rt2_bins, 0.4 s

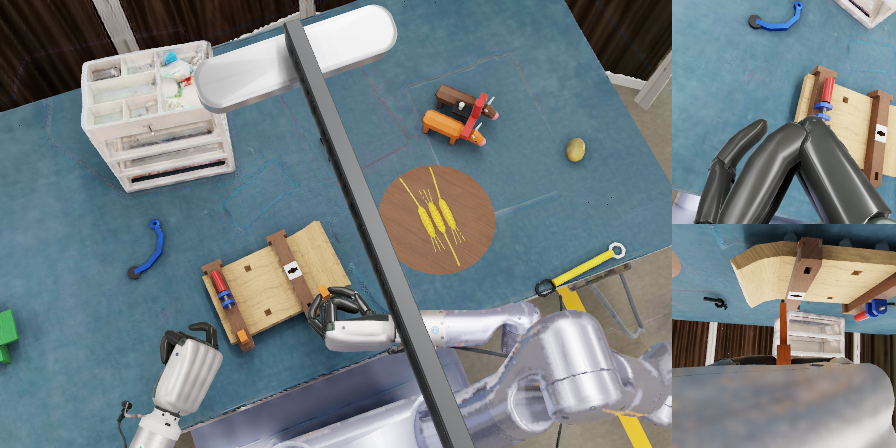R 266 -28 149, 87 15 -48, -19 98 -4, 11, tips -11 99 106, -30 107 138, -31 74 86, -43 74 67, -58 71 57. L 277 200 150, 61 -6 -79, 32 -89 32, 26, tips 20 96 117, 44 114 141, 34 77 77, 47 83 63, 62 81 51. Camera -24 59 1262, 33 -12 -94, -35 -94 0

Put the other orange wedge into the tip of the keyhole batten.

0 134 141 117 136 133 119 255 128 128 128 128 128 128 128 128 128 128 128 128 128 128 128 128 128 128 128 128 128 172 128 128 128 128 128 128 128 128 128 128 128 128 128 128 128
